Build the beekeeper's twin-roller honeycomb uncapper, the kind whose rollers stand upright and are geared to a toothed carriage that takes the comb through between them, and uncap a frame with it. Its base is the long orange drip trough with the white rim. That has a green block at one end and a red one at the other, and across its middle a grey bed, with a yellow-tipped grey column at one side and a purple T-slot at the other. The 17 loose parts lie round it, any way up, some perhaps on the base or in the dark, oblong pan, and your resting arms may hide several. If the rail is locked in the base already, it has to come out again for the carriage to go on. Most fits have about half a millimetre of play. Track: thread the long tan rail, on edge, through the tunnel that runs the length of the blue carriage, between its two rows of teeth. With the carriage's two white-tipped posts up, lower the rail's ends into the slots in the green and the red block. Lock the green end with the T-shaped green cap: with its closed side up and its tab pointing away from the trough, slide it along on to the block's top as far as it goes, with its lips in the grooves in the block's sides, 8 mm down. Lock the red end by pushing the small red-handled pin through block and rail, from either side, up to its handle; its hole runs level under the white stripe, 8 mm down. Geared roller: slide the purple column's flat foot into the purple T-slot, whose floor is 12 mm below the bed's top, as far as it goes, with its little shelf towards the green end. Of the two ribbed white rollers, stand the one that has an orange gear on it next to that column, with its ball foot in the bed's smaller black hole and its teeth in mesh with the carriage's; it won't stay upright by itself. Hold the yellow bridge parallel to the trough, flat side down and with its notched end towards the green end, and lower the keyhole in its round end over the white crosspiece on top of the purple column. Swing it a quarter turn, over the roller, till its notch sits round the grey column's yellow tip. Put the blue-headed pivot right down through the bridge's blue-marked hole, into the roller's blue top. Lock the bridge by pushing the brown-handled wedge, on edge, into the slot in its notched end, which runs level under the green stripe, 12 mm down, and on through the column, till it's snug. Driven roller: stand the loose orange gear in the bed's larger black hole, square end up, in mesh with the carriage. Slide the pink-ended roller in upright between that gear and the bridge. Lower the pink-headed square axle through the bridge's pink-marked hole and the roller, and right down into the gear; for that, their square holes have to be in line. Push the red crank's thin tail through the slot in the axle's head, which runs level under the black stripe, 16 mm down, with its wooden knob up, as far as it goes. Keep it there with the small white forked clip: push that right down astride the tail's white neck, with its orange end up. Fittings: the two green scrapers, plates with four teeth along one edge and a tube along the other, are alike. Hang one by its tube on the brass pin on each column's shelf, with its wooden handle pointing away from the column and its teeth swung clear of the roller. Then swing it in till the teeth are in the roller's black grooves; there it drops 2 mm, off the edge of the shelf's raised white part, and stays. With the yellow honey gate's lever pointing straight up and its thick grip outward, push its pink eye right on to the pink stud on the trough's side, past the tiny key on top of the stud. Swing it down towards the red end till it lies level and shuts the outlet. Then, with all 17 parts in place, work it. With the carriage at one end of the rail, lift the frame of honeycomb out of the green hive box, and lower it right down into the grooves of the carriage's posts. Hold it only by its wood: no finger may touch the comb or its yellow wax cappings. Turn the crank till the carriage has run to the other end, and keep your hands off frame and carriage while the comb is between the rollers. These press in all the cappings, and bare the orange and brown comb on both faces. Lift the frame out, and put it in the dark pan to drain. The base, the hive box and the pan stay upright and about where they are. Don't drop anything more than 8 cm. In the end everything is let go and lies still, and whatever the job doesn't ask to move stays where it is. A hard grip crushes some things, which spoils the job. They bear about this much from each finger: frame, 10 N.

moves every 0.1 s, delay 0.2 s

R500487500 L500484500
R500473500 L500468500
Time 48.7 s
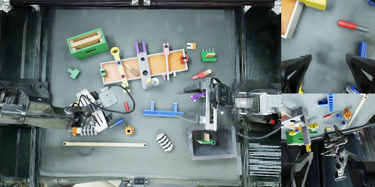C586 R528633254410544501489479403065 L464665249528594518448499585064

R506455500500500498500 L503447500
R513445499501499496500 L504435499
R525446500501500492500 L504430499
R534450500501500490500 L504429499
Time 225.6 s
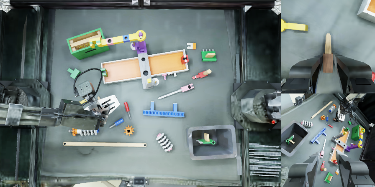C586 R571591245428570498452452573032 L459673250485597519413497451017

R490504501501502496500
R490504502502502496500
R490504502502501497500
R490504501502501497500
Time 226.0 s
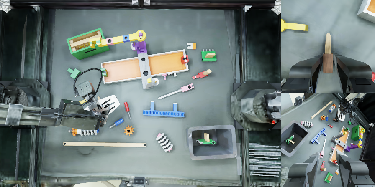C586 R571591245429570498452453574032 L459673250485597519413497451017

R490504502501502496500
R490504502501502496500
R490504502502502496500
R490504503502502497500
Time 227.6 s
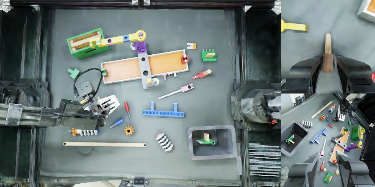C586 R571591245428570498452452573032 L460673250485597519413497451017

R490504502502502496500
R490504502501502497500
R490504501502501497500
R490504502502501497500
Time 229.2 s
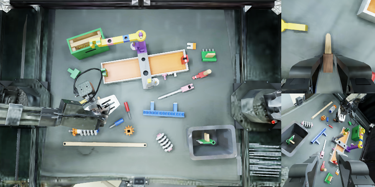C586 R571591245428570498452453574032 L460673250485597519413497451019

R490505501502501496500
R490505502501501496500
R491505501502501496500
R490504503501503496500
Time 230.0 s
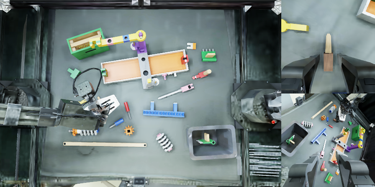C586 R572591245429570498451453573032 L460669250485597519413496450032

R491505501502501496500 L504473482496517502500
R491505501502501496500 L504482482496519502500
R491505502501502496500 L504489483496520502500
R490504502501502496500 L504491483495521502500
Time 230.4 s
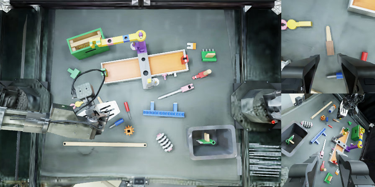C586 R571591245428570498451452573032 L461659245486597518406492467032

R490504503502502496500 L504492483495521502500
R490504502502502497500 L504492483495521501500
R490504501501501497500 L503494483496521501500
R490504500501501497500 L504493483496521501500
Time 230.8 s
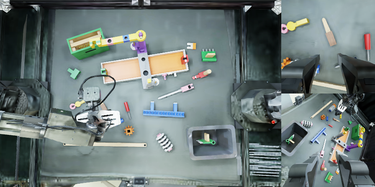C586 R572591245429570499452453574032 L461657240487598517401488494032

R490504501502501496500 L503494483496521501500
R490504502502502496500 L503495484496521501500
R490504502501502496500 L503495484495522501505
R490504501502501497500 L503495484495522500505
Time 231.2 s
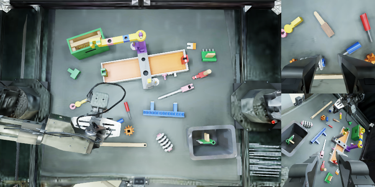C586 R572591245429570498452453573032 L461655234488598515403485521032

R490504502502502497500 L504496484496521500500
R490504502502501497500 L503496483496521500500
R490504501502501496500 L504496482496521500500
R490505501501501496500 L504496483496521500500
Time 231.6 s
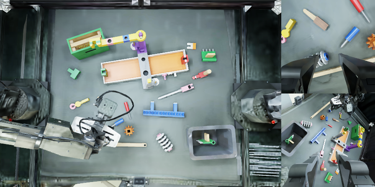C586 R571591245429570498451453573032 L461655230490599513413485547036

R490504502501502496500 L503497484496522500500
R490504503501503497500 L503498484496522500500
R490504502502502497500 L503499483496521500500
R490504501502501497500 L503500483496521500500
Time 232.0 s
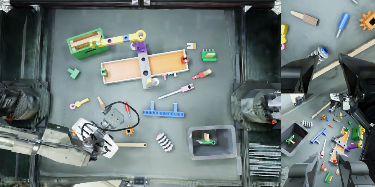C586 R572591245429570498452453574032 L461654225492599511429486570036

R490504500502500496500 L503500483496521499500
R491505502502501496500 L503501484497522499500
R491505502501502496500 L502502483497522500500
R491505503501502496500 L502502483496521500500
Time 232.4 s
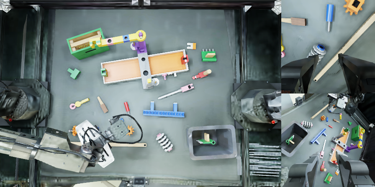C586 R571591244428570497451452573032 L461653220494599509451490586036

R490504502501502496500 L503504483496521499500
R490504502501502497500 L503504483497521499500
R490504501502501497500 L503506482497521499500
R490504501502501496500 L502507482497522499500
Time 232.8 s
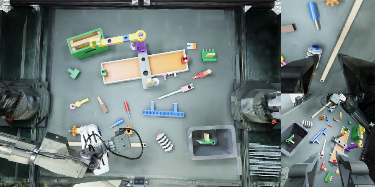C586 R572591245429570498452453574032 L460654216496600506476493597036

R490504501502501496500 L503509485497517499500
R490504502501502497500 L504511489498510499500
R490504501501502497500 L503512492498506500500
R490504502501502497500 L501511494499505500500
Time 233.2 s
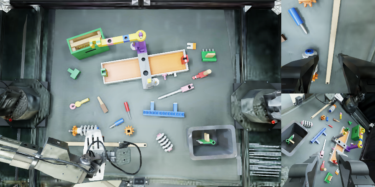C586 R572591245429570498451453573032 L461656212498600504497496600036

R490504502502501496500 L500509496499504500500
R490505502502502496500 L499510496
R490504502502502496500 L499510497
R490504502502501496500 L499511498
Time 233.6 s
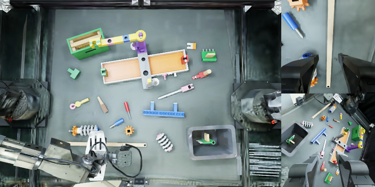C586 R571591245429570498452452573032 L461658211499600502501498600036

R490504501502501496500 L498510497
R490504502501502496500 L498508498
R490504502501502497500 L498506498
R490504502502502497500 L499504498
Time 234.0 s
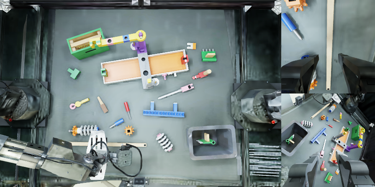C586 R572591244429570497451453573032 L461660211500600502501498600036

R490504502502502497500 L498504498
R490504501502501497500 L498504498
R491505501502501496500 L499504498
R491505502501502496500 L498504498
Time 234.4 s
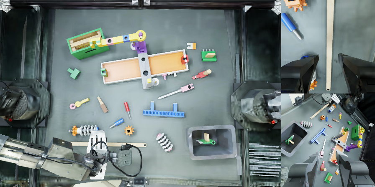C586 R571591245428570498451452573032 L461660211500600502501498600036

R491505502501502496500 L499504498
R490505503502502496500 L499504498
R490504502502501496500 L498504497
R490504502502501497500 L499504498
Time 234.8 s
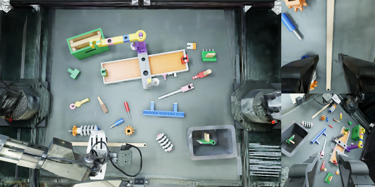C586 R572591245429570498452453574032 L461660211499600502501498600036

R490504502501502497500 L499504498
R490504502501502497500 L499504498
R490504502502502496500 L499504498
R490504502502502496500 L499504498
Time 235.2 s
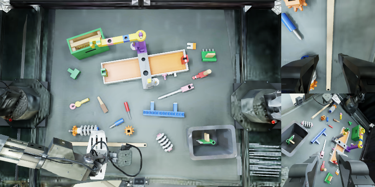C586 R571591244429570497451453573032 L461660211499600502501498600036

R490504501502501496500 L499503498
R490504501502501496500 L499502499
R490504502501502497500
R490504502501502496500
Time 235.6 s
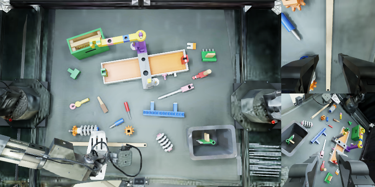C586 R572591245429570498451452573032 L461661210499600502502498600036

R490504503502502496500
R490504503502502497500
R490504502501502497500
R490504501501501497500
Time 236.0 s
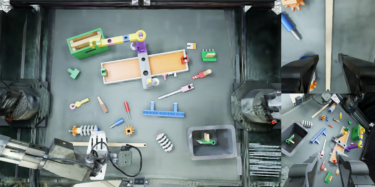C586 R572591245429570498452453573032 L461661210499600502502498600036

R490504501501501496500
R490505502502502496500
R490504503502502496500
R490504501502501496500
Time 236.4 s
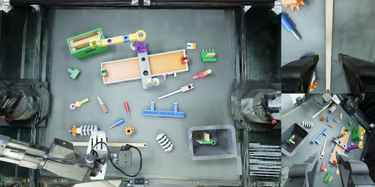C586 R571591245428570498452453574032 L461661210499600502502498600036

R490504502501502496500
R490504501501501496500
R490504502502502497500
R490504503502502497500
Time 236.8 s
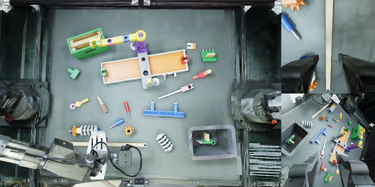C586 R572591244429570497451453573032 L461661210499600502502498600036

R490504501502501497500
R490504501501501496500
R490505501501501496500
R490504502501502496500
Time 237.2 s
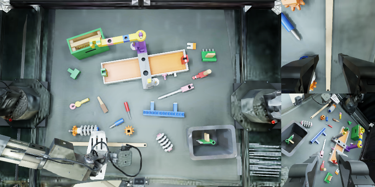C586 R572591244429570497451453573032 L461661210499600502502498600036

R490504502501502497500
R490504502502501497500
R490504502502501496500
R490505502502501496500
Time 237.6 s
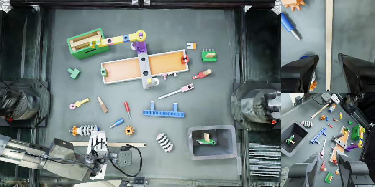C586 R571591245429570498452452573032 L461661210499600502502498600036

R490504501501501497500
R490504501501502497500
R490505502501502496500 L500502500
R490505501502501496500 L500504500
R491505502502501496500 L500506500
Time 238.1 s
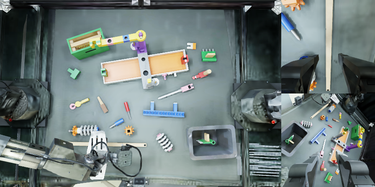C586 R571591245428570498452453574032 L461661210499600502502498600036

R491505501502501496500 L500507500
R491505502501502496500 L499508500
R490504501501501496500 L499508500
R490504502501502496500 L499508500
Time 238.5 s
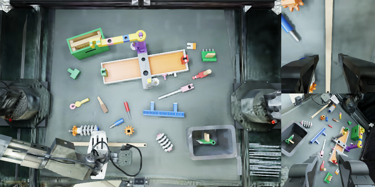C586 R571591245428570498451452573032 L461663210499600502502498600036

R490504503501502497500 L499508500
R490504502502502497500 L499508500
R490504503502502497500 L499508500
R490505501502501496500 L499508499
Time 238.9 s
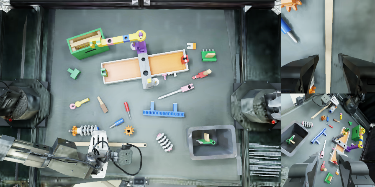C586 R571591245428570498452452574032 L461666210499600502502498600036

R491505501501501496500 L499508499
R491505501501502496500 L499508499
R491505502501502496500 L499508500
R490504502502502496500 L499508501
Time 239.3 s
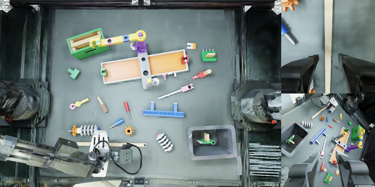C586 R571591245428570498451453573032 L461668210499600502502498600036

R490504502502502496500 L499506501
R490504501502501496500 L499506501
R490504501502501497500 L499507501
R490504501501502497500 L499508500
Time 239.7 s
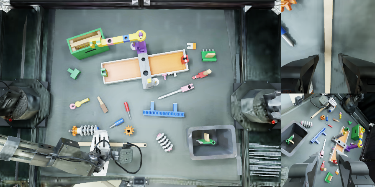C586 R572591245429570498451453573032 L461670210499600502502498600036

R490504501501502496500 L499506501
R490504501501501496500 L499505501
R490504501501501496500 L499505501
R490504503502502497500 L499506501
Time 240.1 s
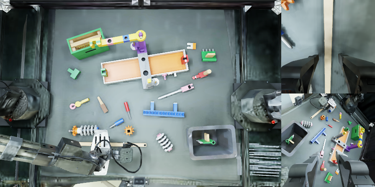C586 R572591244429570497450453573032 L461672210499600502502498600036

R490504502501502497500 L499506501
R490504501502501497500 L499506501
R490504501501502496500 L499506501
R490504501502501496500 L499505501
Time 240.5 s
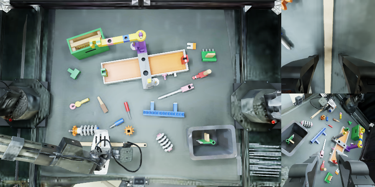C586 R571591245429570498452452573032 L461673210499600502502498600036

R490504502502501496500 L500500500
R490504501501501496500
R490504502501502497500
R489504503501502497500
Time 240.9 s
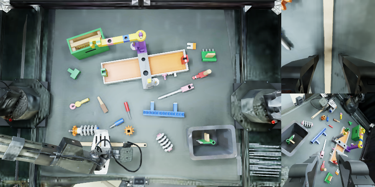C586 R572591244429570497450453573032 L461673210499600502502498600036

R490504502502501497500
R490504503502502496500
R490505502501502496500
R490504501501502496500
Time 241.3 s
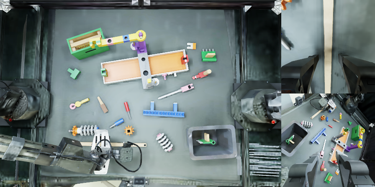C586 R571591245428570498451452573032 L461673210499600502502498600036

R490504502501502496500
R491505501502501496500
R490504502502501496500 L501500500500500499464
R490504501502501496500 L501500500500500499464
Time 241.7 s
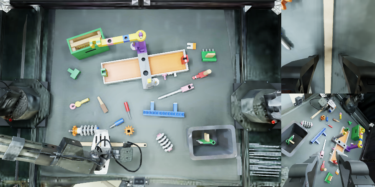C586 R571591245429570498452453574032 L461673210499600502502498600036

R490504501501502496500 L500500500500500500478
R490504502501502497500 L499500500500500500488
R490504501502501496500 L500500500500500500488
R490505501502501496500 L500500500500500500487
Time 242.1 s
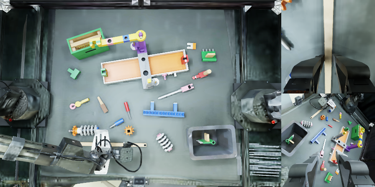C586 R571591245429570498451453574032 L461673210499600502502498600014

R490504502502501496500
R490504501501501496500
R490504502501502496500
R490504503501503497500
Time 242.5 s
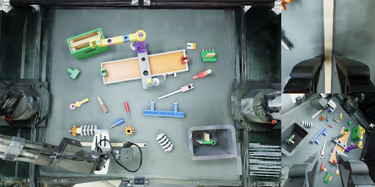C586 R572591244429570497450453573032 L461673210499600502502498600014

R489504502502501497500
R490504501502501497500
R490504501501502496500
R490505500501501496500
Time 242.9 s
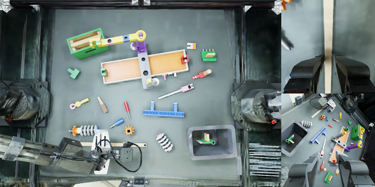C586 R571591245428570498452452573032 L461673210499600502502498600014

R490505501502501496500
R490504502502502496500
R490504502502502496500
R490504501502501496500
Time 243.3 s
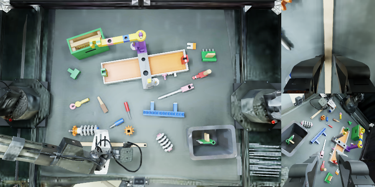C586 R571591245429570498452452573032 L461673210499600502502498600014

R490504501501501497500
R490504501501502496500
R490504503501502496500
R490504501502501496500
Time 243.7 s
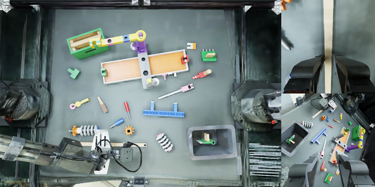C586 R571591245429570498452453574032 L461673210499600502502498600014

R490504503502503497500
R490504501501501497500
R490505500502500496500
R490505503502502496500
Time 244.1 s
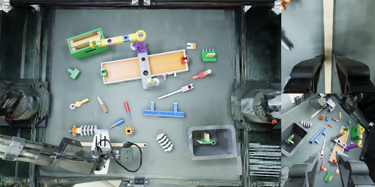C586 R572591244429570497451453573032 L461673210499600502502498600014

R490504503502502496500
R490504502502502497500
R490504502502502497500
R490504501501501496500
